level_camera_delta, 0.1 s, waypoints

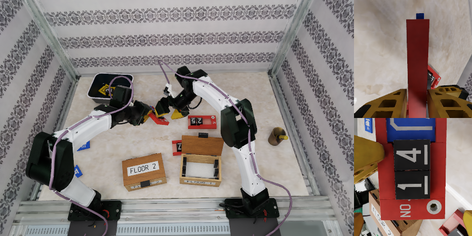R -70 756 521, -68 70 -24, 60 71 36, 91. L -148 760 538, 49 72 49, 51 -69 52, 16. Camera 893, -2 83 56, 100 3 0

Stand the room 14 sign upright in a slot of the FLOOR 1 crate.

R491507501499502503501 L500501500501500499484
